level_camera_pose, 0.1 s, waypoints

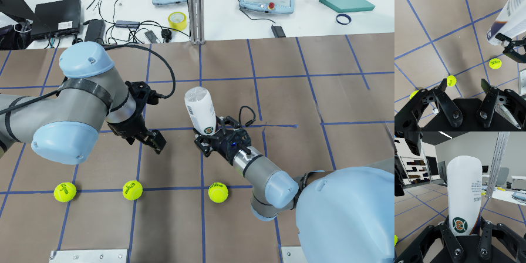R -2 612 303, -57 34 74, 79 0 61, 73. L -170 571 212, 9 99 -13, 92 -13 -37, 88. Camera 791, -4 91 41, 100 4 0
R500653326443534574579500561073 L458643303509599487592487463088

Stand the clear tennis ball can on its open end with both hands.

R500653326443535575580500561033 L473627319514597481581478445088
